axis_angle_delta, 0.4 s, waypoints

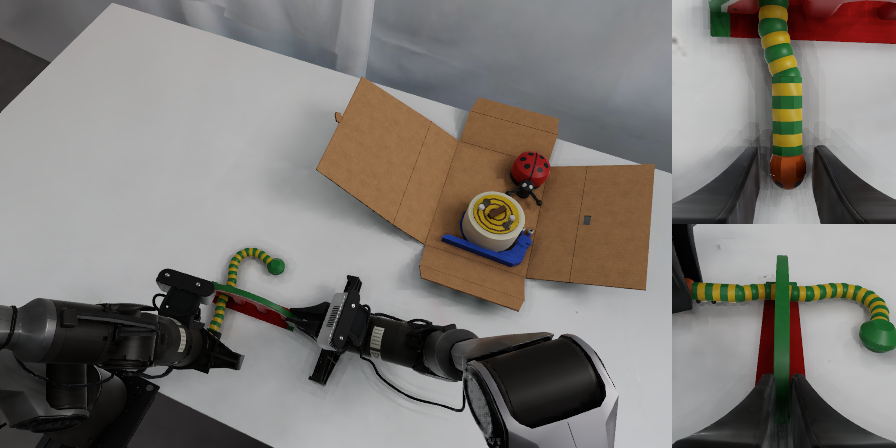R 220 103 21, -6 94 -35, 100 7 1, 8. L 126 208 22, 24 0 -97, 10 -99 3, 29. Camera 26 -50 732, 45 20 -87, 41 -91 0

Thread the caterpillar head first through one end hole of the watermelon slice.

right position: 0.0 0.0 0.0; rotation: -0.66 -0.49 -0.57 0.1; gripper: 0.0
left position: 0.7 0.2 0.1; rotation: 0.22 0.89 -0.39 3.1; gripper: 3.0
